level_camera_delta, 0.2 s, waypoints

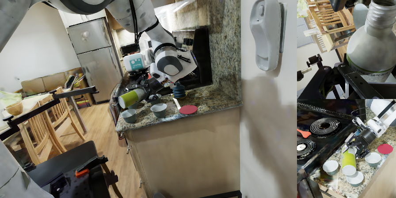R -126 290 774, -83 44 34, 30 87 -40, 64. Camera 393, -9 38 92, 97 23 0

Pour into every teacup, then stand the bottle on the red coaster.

R505499502501500500460
